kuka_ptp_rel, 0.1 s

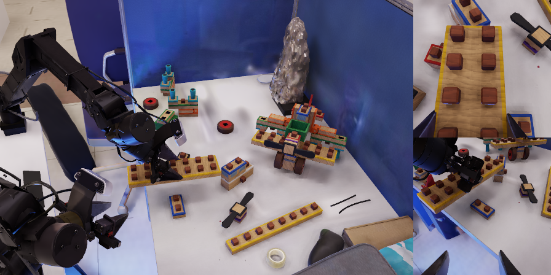R joints -49 33 23 -53 -63 -62, 197 -284 145, 78 46 -42, 51 -86 0, 46. L joints -58 137 117 -35 -35 -37, 369 -156 88, 68 -15 -71, -20 -98 1, 63. Camera 161 -819 740, 31 71 -63, 92 -40 0

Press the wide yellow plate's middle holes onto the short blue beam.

R: GRIP(45.6)
L: PTP_REL {A1 -0.09, A2 0.18, A3 0.04, A4 0.11, A5 -0.02, A6 -0.05}
L: GRIP(22.3)
